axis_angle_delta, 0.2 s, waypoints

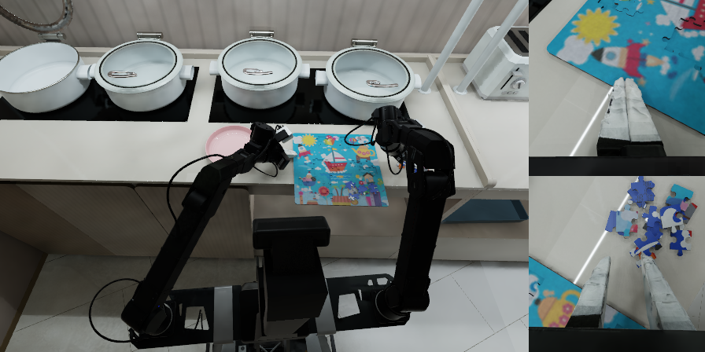R 450 -453 51, 28 -60 -75, -90 -43 0, 32. L 490 -101 15, 36 -79 -50, -91 -41 -1, 0. Camera -113 44 809, 54 -4 -84, -6 -100 0

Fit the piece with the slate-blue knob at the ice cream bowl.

right position: -1.6 -5.9 -0.1; rotation: -0.04 -0.04 -1.00 12.7; gripper: 3.3
left position: 0.0 0.0 0.0; rotation: -0.58 -0.81 0.06 0.1
